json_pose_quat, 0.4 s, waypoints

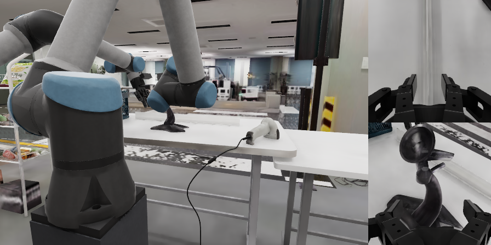R 617 -154 110, 72 39 -58, 58 -79 20, 85. L 830 76 93, 0 -42 -91, -100 1 0, 35. Camera -298 -522 225, 93 31 -19, 31 -95 0
{"right": {"position": [0.617, -0.154, 0.110], "rotation": [0.058, -0.829, -0.320, -0.455], "gripper": 0.085}, "left": {"position": [0.830, 0.076, 0.093], "rotation": [0.152, 0.688, -0.693, 0.153], "gripper": 0.035}}

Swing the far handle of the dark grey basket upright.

{"right": {"position": [0.608, -0.161, 0.134], "rotation": [0.057, -0.829, -0.321, -0.456]}, "left": {"gripper": 0.036}}
